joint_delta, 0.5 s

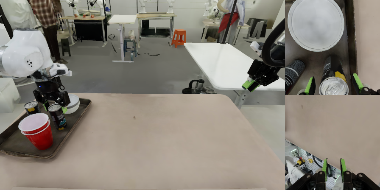R joints 11 -11 -29 -116 23 91 -29, 454 -447 251, -9 53 -84, 14 -83 -54, 30. L joints -15 -9 6 -135 2 128 2, 476 346 107, 0 1 -100, -18 -98 -1, 75. Camera -90 -35 569, 83 0 -55, 0 -100 1

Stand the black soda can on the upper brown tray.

R500500500500500500500501 L499447496583503363497499
